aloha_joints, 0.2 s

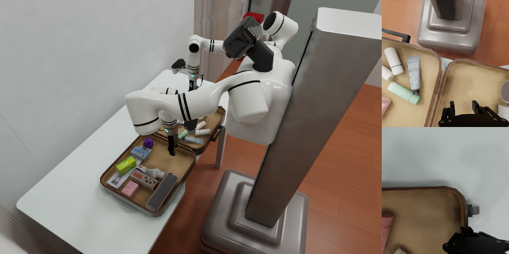R joints 37 100 -100 -68 39 93 24, 359 -265 51, 1 0 -100, -7 -100 0, 6. L joints -58 -77 154 101 -73 -61 92, 267 140 87, 2 -11 -99, -22 97 -11, 38. Camera -72 711 894, 29 -64 -71, -91 -42 0
[-1.006, -1.341, 2.694, 1.761, -1.266, -1.060, 1.607, 0.62, 0.641, 1.749, -1.741, -1.182, 0.688, 1.620, 0.411, 0.10]

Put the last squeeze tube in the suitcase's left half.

[-1.121, -1.468, 2.688, 1.714, -1.258, -1.139, 1.477, 0.71, 0.641, 1.749, -1.741, -1.182, 0.688, 1.620, 0.411, 0.00]
